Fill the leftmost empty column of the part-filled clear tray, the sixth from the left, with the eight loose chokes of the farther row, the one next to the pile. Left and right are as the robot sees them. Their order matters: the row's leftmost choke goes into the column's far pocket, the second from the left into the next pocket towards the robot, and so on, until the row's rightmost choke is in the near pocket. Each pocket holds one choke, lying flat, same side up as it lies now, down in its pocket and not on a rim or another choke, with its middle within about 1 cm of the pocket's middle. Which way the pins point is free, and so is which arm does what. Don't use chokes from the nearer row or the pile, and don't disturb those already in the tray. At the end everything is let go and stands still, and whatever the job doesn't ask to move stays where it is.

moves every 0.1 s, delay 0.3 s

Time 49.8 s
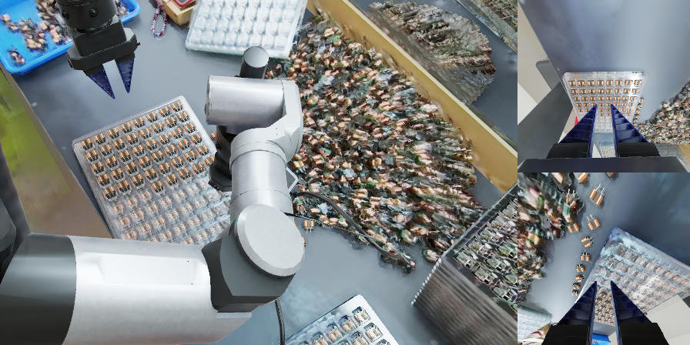C558 R491721377491599513444506417027e500637302 L440705416509598485587500549028e368625435

R527514499501492499500
R521510499501495499500
R512507499
R506505500500499500500
R502503501
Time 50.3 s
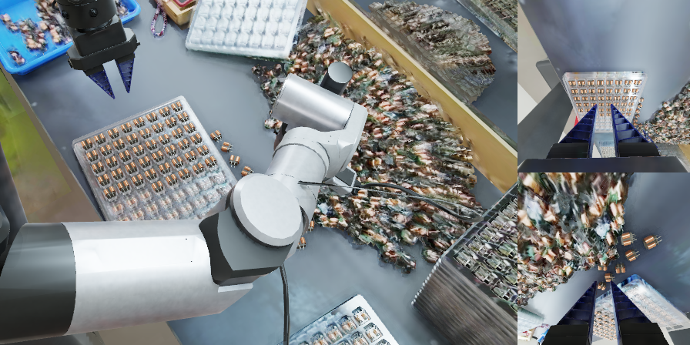C558 R514726376491598515467511406027e499633310 L440705416509598485587500549028e368625435

hold
hold
hold
hold
hold
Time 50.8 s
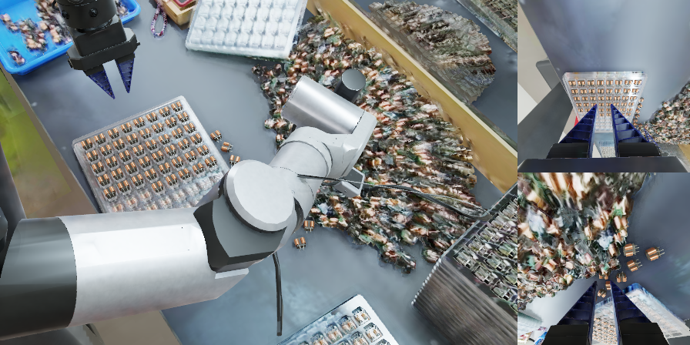C558 R517728376491598515469511406027e497633313 L440705416509598485587500549028e368625435

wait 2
R500504500
R500509500
R500510499
R500509499
R501507500
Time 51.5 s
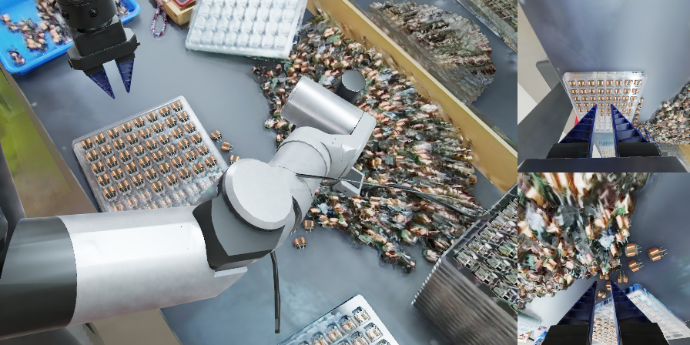C558 R517729376490598515470511405027e497633314 L440705416509598485587500549028e368625435

R500505500
R501502499500501500483
R500501499500500500483
R500501499500500500492
R500501499500500500493
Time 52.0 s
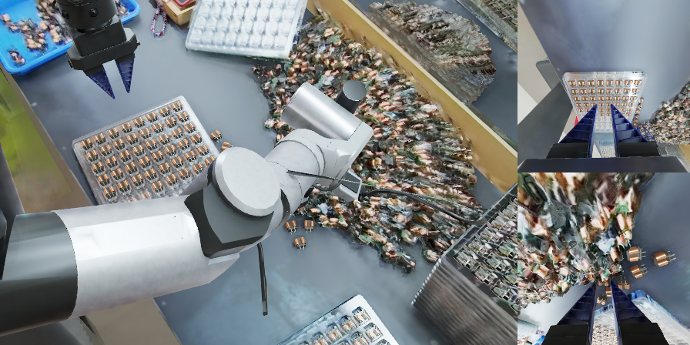C558 R517732376490598515469511405023e494634318 L440705416509598485587500549028e368625435

R500501499500500500493
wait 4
R501488499
R501476499
R489472501500502500490
R477474502499505501490
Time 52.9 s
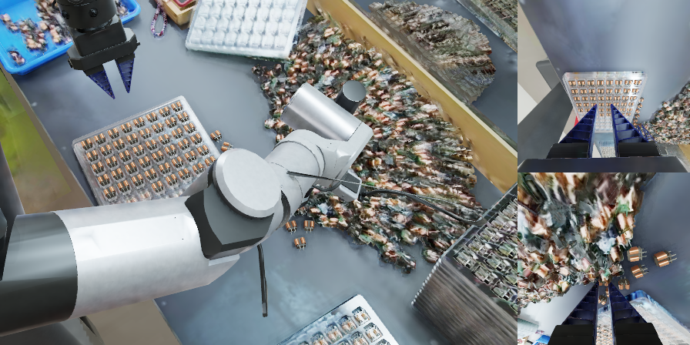C558 R517732376490598515469512406018e495634316 L440705416509598485587500549028e368625435

R462484501499508501490
R452493502499512500490
R440499500499513501490
R436499500499515501490
R434500499499516502490
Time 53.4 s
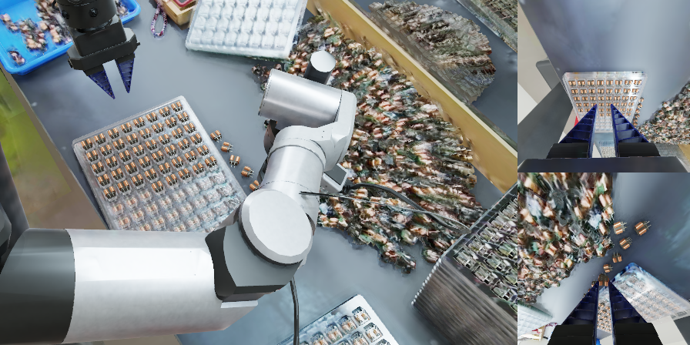C558 R507721376492599515455510411018e501634304 L440705416509598485587500549028e368625435

R433500500500516502490e480526498
R435500500500516501490e475528502
R436499501500516502490
R446499500500513502490
R455499499499511501490
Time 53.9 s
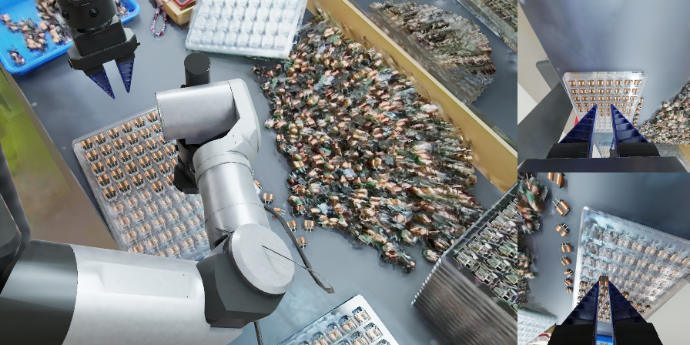C558 R479721376496599514431508428018e497642299 L440705416509598485587500549028e368625435

R468501500499508501490
R475503500500505501490
R486505499500503500490
R489505500
R496505500
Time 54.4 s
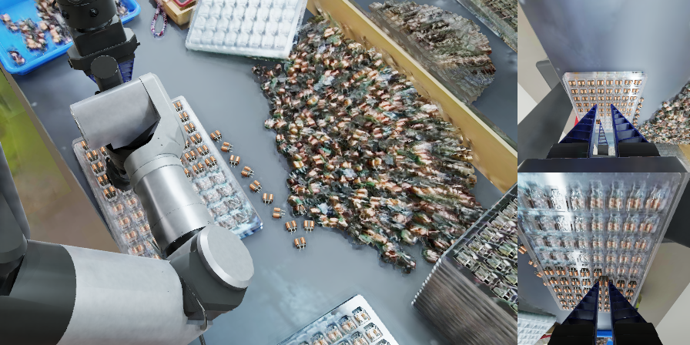C558 R454721376497599515415506447018e486651303 L440705416509598485587500549028e368625435

R498506500
R499506500
R499504500
R499503500e504496503
R499503500e505495504
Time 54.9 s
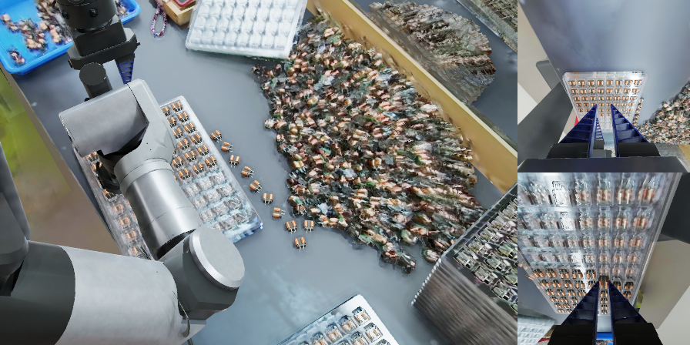C558 R450723376498599515414506450018e483653303 L440705416509598485587500549028e368625435

R501503500
R500503500
hold
hold
hold
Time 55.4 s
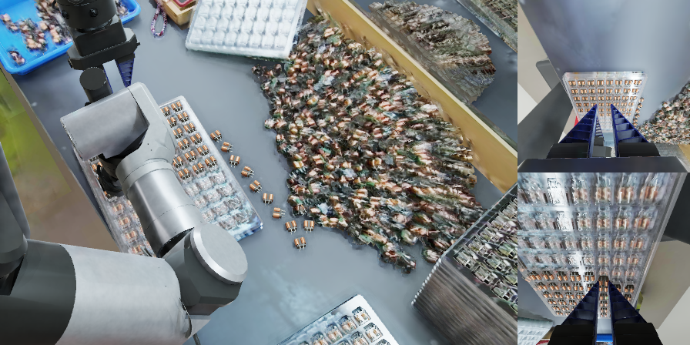C558 R450725376498599515414505450018e484652304 L440705416509598485587500549028e368625435

hold
R499500501500501500514
R500500501500501500509
hold
hold
hold
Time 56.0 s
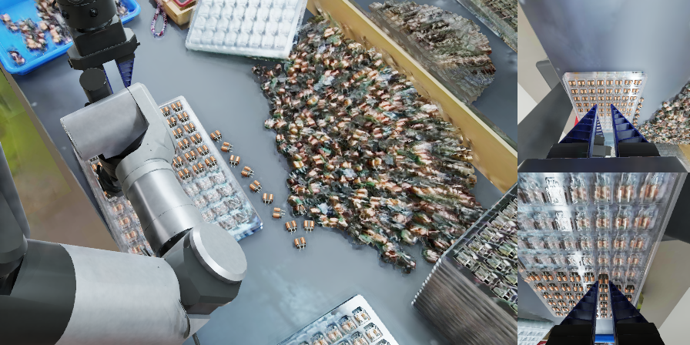C558 R450726376498599515413505450021e484652304 L440705416509598485587500549028e368625435

hold
R500493500
R500487500
R511487500
R522491499500499500500
R539495498500498500500
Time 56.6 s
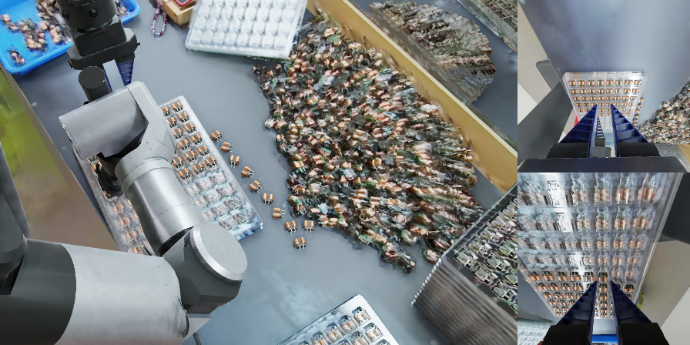C558 R450724376498599514413505450027e485652304 L440705416509598485587500549028e368625435

R550498498500497501500
R563500496500498500500
R568499496500498500500
R571499495500498500500
R571499496500498500500e511488494
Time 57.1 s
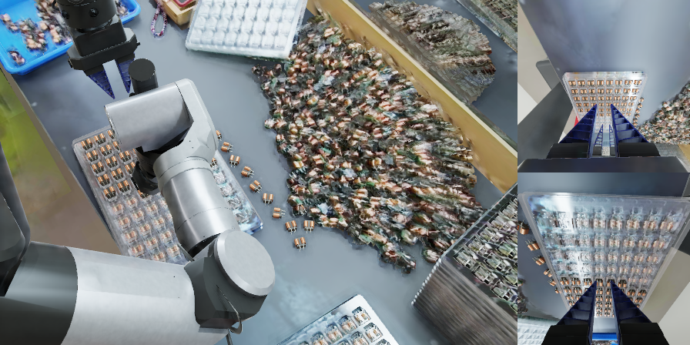C558 R468721374496599514416504446027e493647299 L440705416509598485587500549028e368625435

R568499495499499501500e508490501
R565499495499499501500
R558505496
R548512496500500500500
R533514497
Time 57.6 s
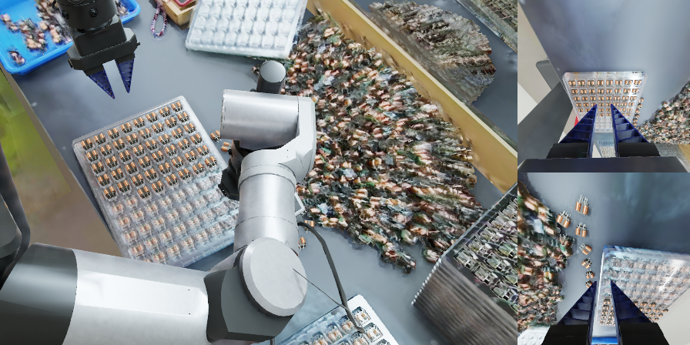C558 R502721371493599513420502440027e500640296 L440705416509598485587500549028e368625435

R525511498499501501500
R514508499
R509506500
R503503500
hold
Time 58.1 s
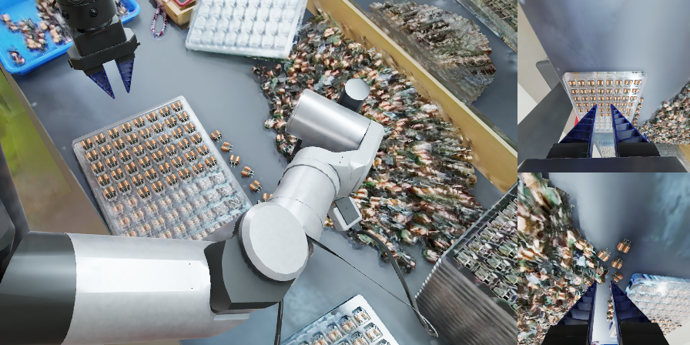C558 R521726370493599512421501438027e500636304 L440705416509598485587500549028e368625435

hold
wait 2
R500502501501499500500
R500505500
R500506499
R499506500500499499500
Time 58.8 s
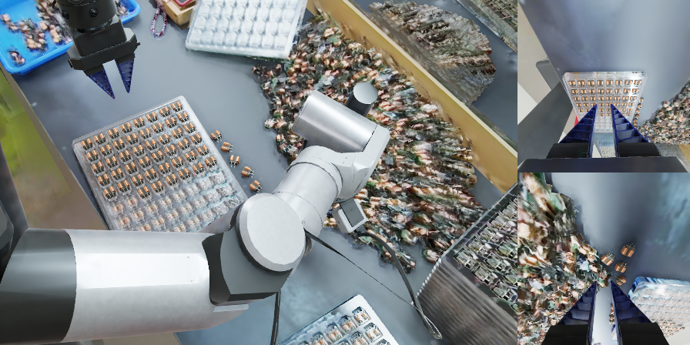C558 R523728369493599512421501439027e500635306 L440705416509598485587500549028e368625435

R499505501
R498505500
R499505499
R500505499
R499505499
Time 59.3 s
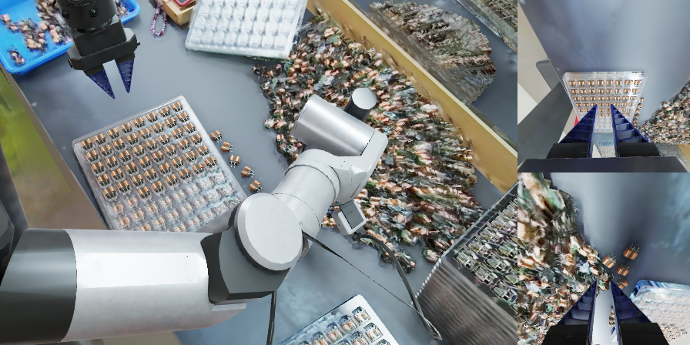C558 R523730370493599513422503438027e499636307 L440705416509598485587500549028e368625435

R499504500
R499503500
R500503500
R500503500
R500502500500499500483
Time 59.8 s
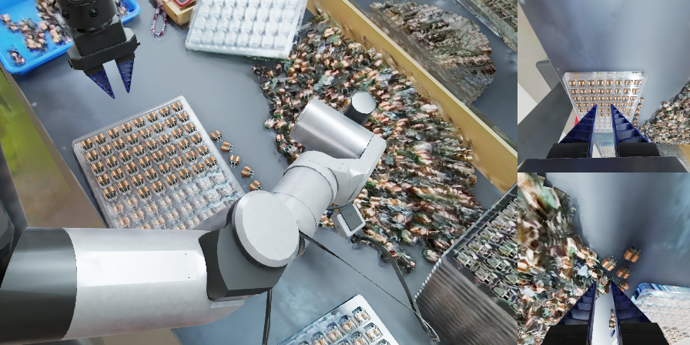C558 R523732370493599513422503438027e498637308 L440705416509598485587500549028e368625435

R500501500500499500483
R500500501500500500492
R499499502500500500493
R499499501501500500493
R499500501500500500493
